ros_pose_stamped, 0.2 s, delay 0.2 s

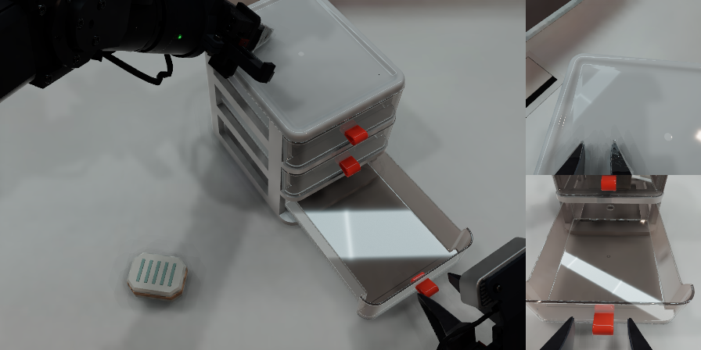R 299 -177 51, 78 48 -40, 53 -85 0, 36. L 529 -9 168, 52 -62 -58, -77 -64 0, 13. Camera 71 -3 601, 55 -2 -83, -3 -100 0
right_pose: {position: {x: 0.2995, y: -0.1775, z: 0.0505}, orientation: {x: -0.806, y: -0.230, z: -0.525, w: 0.151}}
right_gripper: {position: 0.0357}
left_pose: {position: {x: 0.5290, y: -0.0088, z: 0.1677}, orientation: {x: 0.804, y: -0.380, z: 0.414, w: 0.193}}
left_gripper: {position: 0.0127}

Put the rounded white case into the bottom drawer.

right_pose: {position: {x: 0.3003, y: -0.1171, z: 0.0842}, orientation: {x: -0.816, y: -0.227, z: -0.512, w: 0.144}}
right_gripper: {position: 0.0609}
left_pose: {position: {x: 0.5233, y: -0.0061, z: 0.1524}, orientation: {x: 0.816, y: -0.381, z: 0.390, w: 0.190}}
left_gripper: {position: 0.0129}
